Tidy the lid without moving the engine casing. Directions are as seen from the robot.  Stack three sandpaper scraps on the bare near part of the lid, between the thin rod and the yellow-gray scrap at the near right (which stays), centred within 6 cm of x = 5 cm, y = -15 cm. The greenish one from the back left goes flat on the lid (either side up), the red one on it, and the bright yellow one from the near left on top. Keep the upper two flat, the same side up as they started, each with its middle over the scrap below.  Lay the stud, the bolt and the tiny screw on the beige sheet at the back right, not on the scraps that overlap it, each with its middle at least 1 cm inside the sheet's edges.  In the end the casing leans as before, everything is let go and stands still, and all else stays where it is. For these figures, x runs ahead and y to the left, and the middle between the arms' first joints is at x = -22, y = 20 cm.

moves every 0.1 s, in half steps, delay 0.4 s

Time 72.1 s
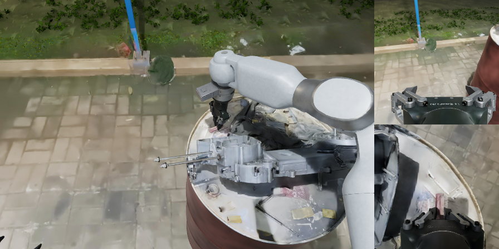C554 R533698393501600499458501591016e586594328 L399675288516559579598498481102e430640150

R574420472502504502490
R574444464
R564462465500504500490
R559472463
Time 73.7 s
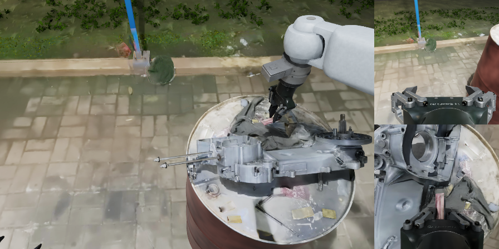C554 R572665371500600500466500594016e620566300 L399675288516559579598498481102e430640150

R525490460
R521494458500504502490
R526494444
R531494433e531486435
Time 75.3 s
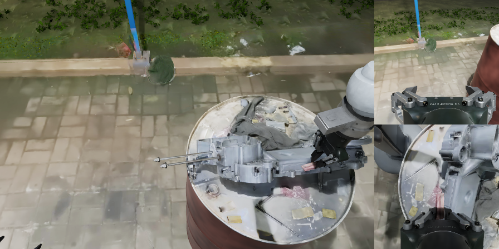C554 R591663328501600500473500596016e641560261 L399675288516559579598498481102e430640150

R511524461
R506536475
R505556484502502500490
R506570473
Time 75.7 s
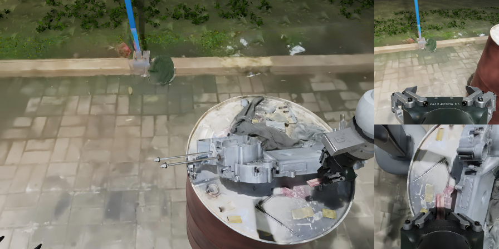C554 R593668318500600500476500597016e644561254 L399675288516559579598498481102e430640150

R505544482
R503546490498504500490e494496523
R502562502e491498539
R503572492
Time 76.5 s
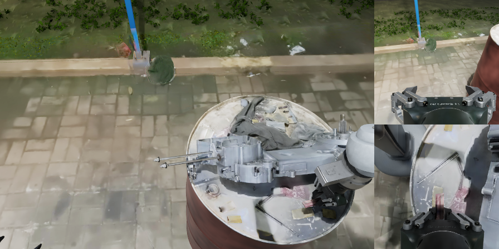C554 R595690314500600501478499598016e645564258 L399675288516559579598498481102e430640150

R504534496
R500526496
R500520500
R500516502e479486520
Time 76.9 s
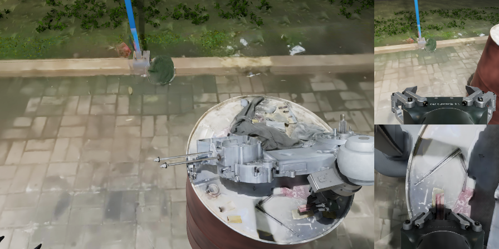C554 R595698313500600501480499598016e645565265 L399675288516559579598498481102e430640150

R500514504e475482520
R504512502
R502512500
R500512504
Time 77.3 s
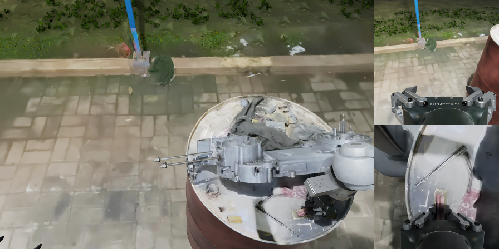C554 R594703313500600500480500598016e643566270 L399675288516559579598498481102e430640150

R500510504e481488515
R502504506500502500514e481484511
R504500504500502500513
R502500504500500500510
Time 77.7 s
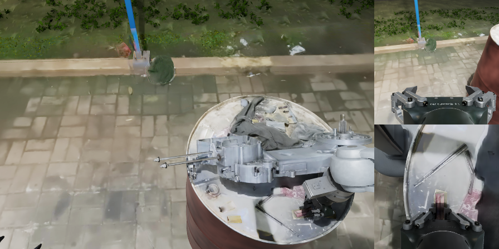C554 R595705312500600500480500598016e641564273 L399675288516559579598498481102e430640150

hold
R498500504
R498498506
R498498506
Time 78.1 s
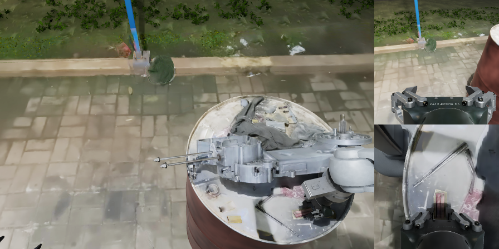C554 R595706312501600500481500598027e639563274 L399675288516559579598498481102e430640150

R498498506
R498498506
R500498506
R500498506
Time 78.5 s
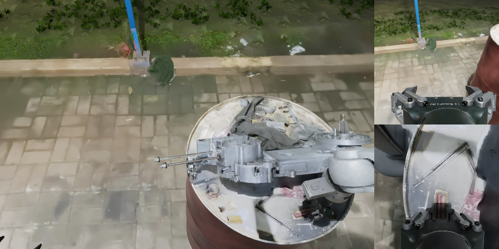C554 R595706312501600499481501598027e639563274 L399675288516559579598498481102e430640150

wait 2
R498480502500498502500
R498462502500496502500
R490460501502482500526
R478464496502468500526
R457476489502460500518
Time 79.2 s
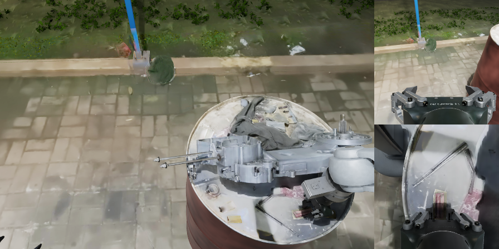C554 R595705312500600499480501598027e638562273 L399675288516559579598498481102e430640150

R445488486502460498505
R438496479498460498500
R436498479498458500500
R436500481500458500500
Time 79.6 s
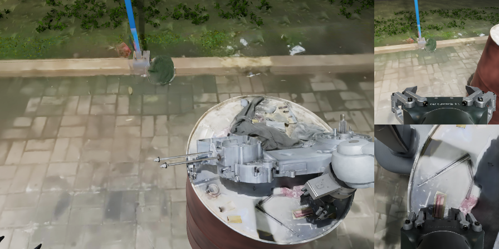C554 R590698312500600501462499592052e635558270 L399675288516559579598498481102e430640150

R434500479500460500500
R434500479498460500500e465500547
R434500481498458498500e463502547
R435500483498458498500
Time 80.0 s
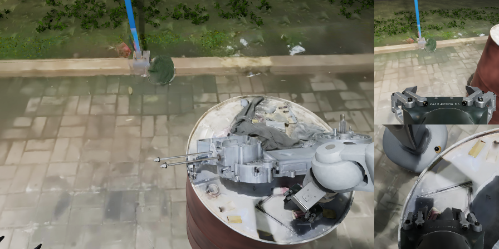C554 R576697308501600501434500575053e628556278 L399675288516559579598498481102e430640150

R435498483500458500500
R437500491500460500500
R437500495500460500500
R440502505502460502500
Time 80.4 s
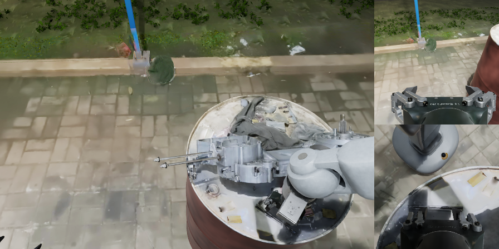C554 R563697305501600500415501553053e619555287 L399675288516559579598498481102e430640150

R443504510502460502500e459508535
R464502507500478500500e478510524
R471502510502482500500
R471504512502478502500
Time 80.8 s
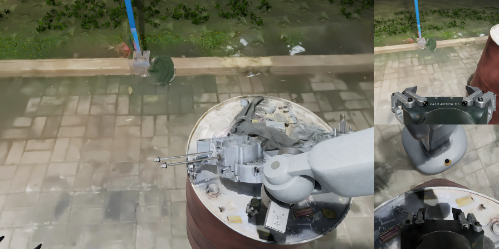C554 R552697304501600501404501529053e610555293 L399675288516559579598498481102e430640150

R469504512502478502500
R477502512500484500500
R481502511500488500500
R485502511502490502500
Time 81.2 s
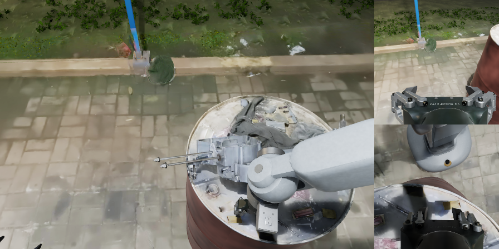C554 R545698306501600502401500510053e604556298 L399675288516559579598498481102e430640150

R487502509502490502500e503514514
R488502507500492500500e505516516
R486502507500492500500
R487500509502492502500
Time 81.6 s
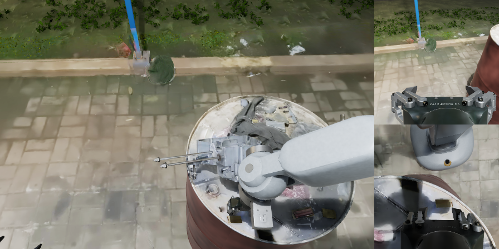C554 R542698308500600503400500501053e601557300 L399675288516559579598498481102e430640150

R490500507500494500500
R494500502
Re506508506
Re508506505
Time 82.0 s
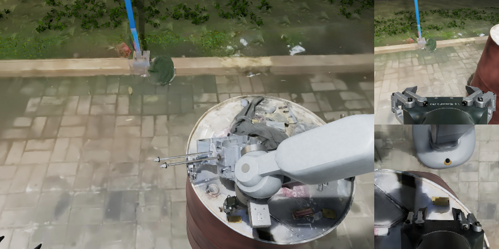C554 R540699310500600504400500496053e601558302 L399675288516559579598498481102e430640150

hold
hold
hold
R500514502502504502500
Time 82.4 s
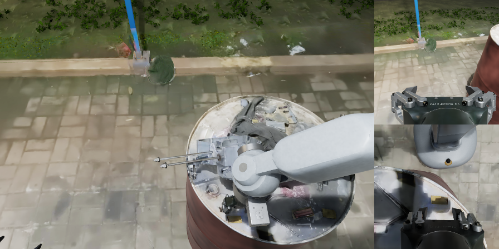C554 R539699310501600503400501495053e600559303 L399675288516559579598498481102e430640150

R500528500502506502500
R505530492498506500500
R506524494
R504520498e502522520
R504518500e504522520
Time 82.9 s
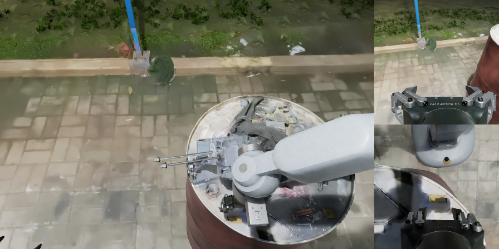C554 R538701311499600504400499497053e600560304 L399675288516559579598498481102e430640150

R500514498
R498510500
R500512500
R500512500
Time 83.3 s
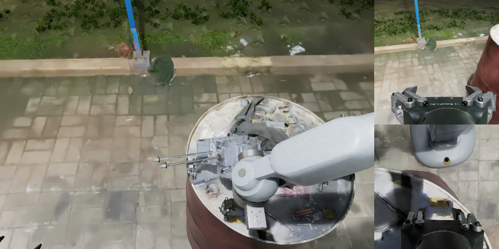C554 R539706310499600503400500498053e600564308 L399675288516559579598498481102e430640150

R502510500e505516514
R502506502e507514510
hold
hold
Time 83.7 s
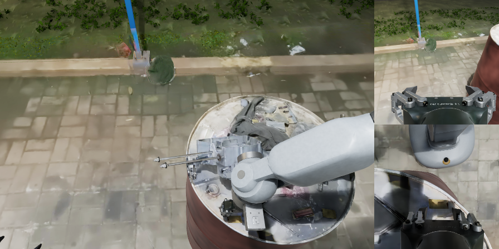C554 R539707310499600503400499498053e600566309 L399675288516559579598498481102e430640150

hold
hold
R500500500
hold
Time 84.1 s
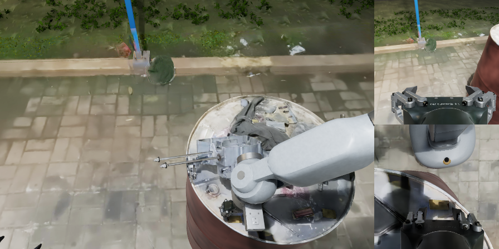C554 R539708310499600503400500498053e600567310 L399675288516559579598498481102e430640150

R500498500500500498460
R500498500500500498460
R498500500500500500460
R500500498500500502460e508506501
R500500498500500500460
R500500498500500500460
hold
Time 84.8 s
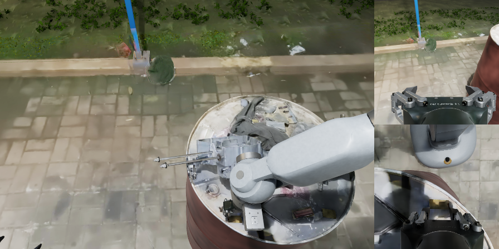C554 R539708310500600503400500498041e600567311 L399675288516559579598498481102e430640150

hold
hold
R501482492
R503466486
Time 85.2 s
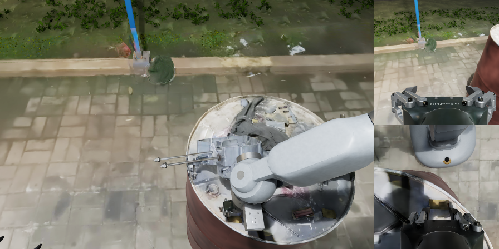C554 R539708310500600504400500498041e601566310 L399675288516559579598498481102e430640150

R524452472498498498490
R545448456
R562466469496498498490
R571486483
R574494492e589518459
R572498501e591528457
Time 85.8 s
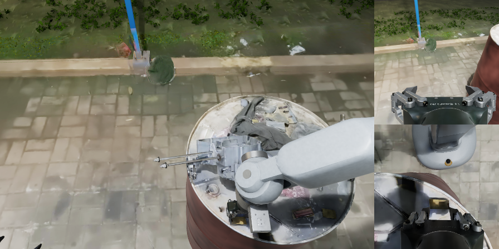C554 R543699305501600503400501498041e609564304 L399675288516559579598498481102e430640150

R569502509498498502490
R569502513
R569502513
R569502515
